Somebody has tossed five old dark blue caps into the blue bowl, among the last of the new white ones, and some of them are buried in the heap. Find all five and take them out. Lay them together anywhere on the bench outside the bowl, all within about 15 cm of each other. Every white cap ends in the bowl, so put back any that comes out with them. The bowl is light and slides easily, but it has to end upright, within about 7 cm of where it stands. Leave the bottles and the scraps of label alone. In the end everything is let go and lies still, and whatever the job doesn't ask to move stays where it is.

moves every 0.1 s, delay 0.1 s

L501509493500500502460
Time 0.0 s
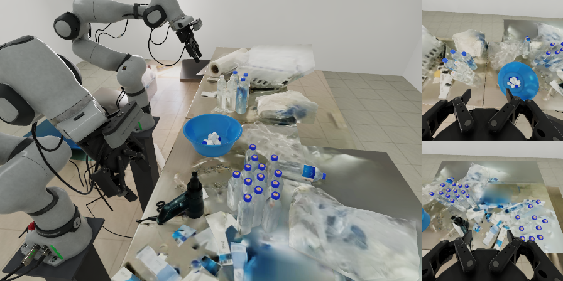C537 R462608349548588493487499401090e315565387 L488608568548588493489498401089e337565573

L503517486501501504460
L505527477501501506460
L508534469501501507465
L511535466500501507480
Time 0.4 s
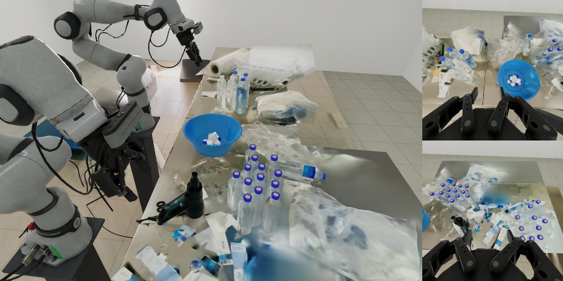C537 R462608349548588493487499401090e315565387 L488613566545589495488500401054e338564573

L511536464500501508491
L511537463500501509500
L511536463500501509500
L512537463500501509500
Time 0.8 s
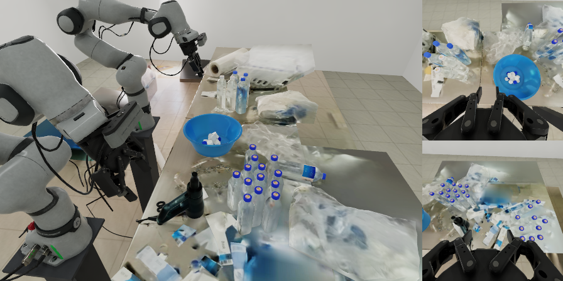C537 R462608349548588493487499401090e315565387 L489624557538592496487501401040e345558573

L512538462500501509500
L511537463499501509500
L511537462499501509500
L512536462499501509500
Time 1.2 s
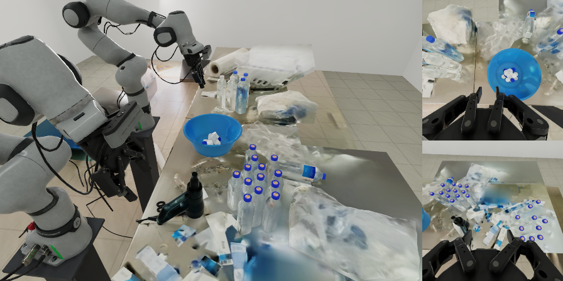C537 R462608349548588493487499401090e315565387 L491636548530595497485501401040e355550572

L512535462500501509500
L513535462500501509500
L513536462500501509500
L514537462500500509500
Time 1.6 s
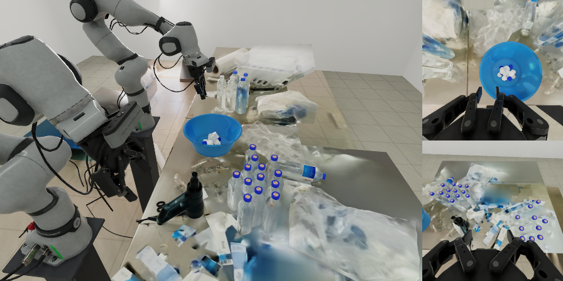C537 R462608349548588493487499401090e315565387 L492647540523597498483502401040e368543570

L513539463499500510500
L513540463499500510500
L513540464499500510500
L512540466499500509500
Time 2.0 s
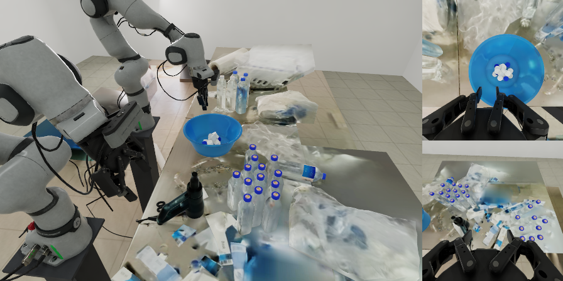C537 R462608349548588493487499401090e315565387 L494658532514599499482502402040e384539566

L512538468500500508500
L511533471500500507500
L510528475500500506500
L509518482500500504500
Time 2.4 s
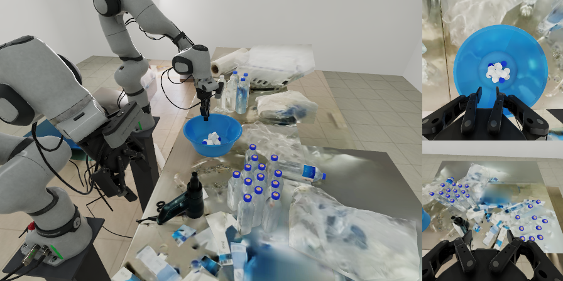C537 R462608349548588493487499401090e315565387 L495669524507600500481501402040e399537562

L508514486500500503500
L507511488500500503500
L506510489
L506510488
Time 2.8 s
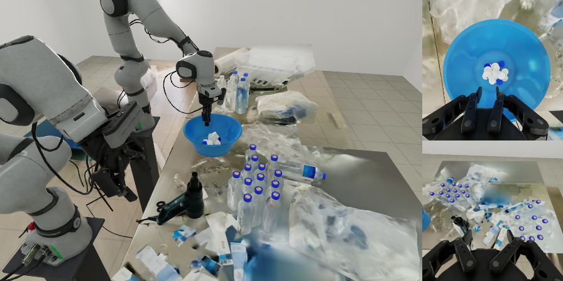C537 R462608349548588493487499401090e315565387 L496674522503600500480500402040e406538560

L506510488500500502500
L506510489
L506510489
L506510490501500501500
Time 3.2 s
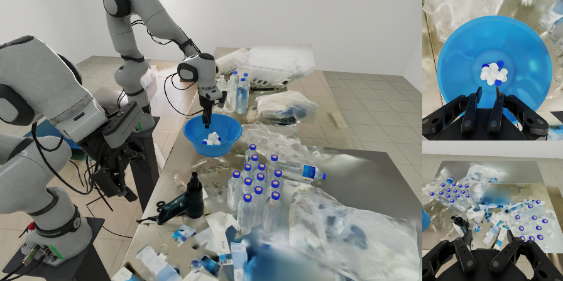C537 R462608349548588493487499401090e315565387 L496677520501600499480500402040e410538559

L506507491
L506504493
L506502494
L506501495
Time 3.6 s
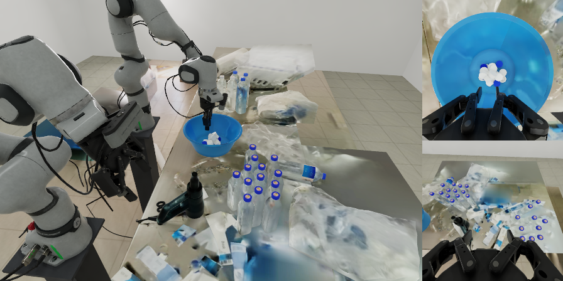C537 R462608349548588493487499401090e315565387 L496679519500600499480499402040e412539559

L505500496
L505500496
L504501496
L503501497
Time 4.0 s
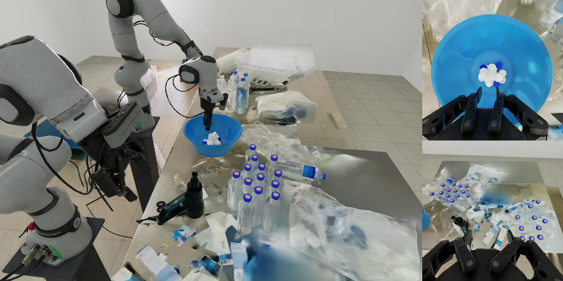C537 R462608349548588493487499401090e315565387 L497678518500600500480500402040e413539558

L502501499
hold
hold
hold
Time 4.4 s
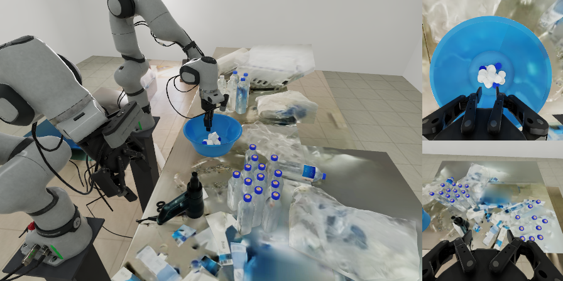C537 R462608349548588493487499401090e315565387 L498679517500600500480500402040e414539558

L499499502
L499499502
L499499502
L499499502
L499499502
L499499502
L499499502
L499499502
L499499502
L499499502
L499499502
L499499502
L499499502
L506502496500507500500
L513504490500514500500
L520506484500521501500
L526509478499525501500
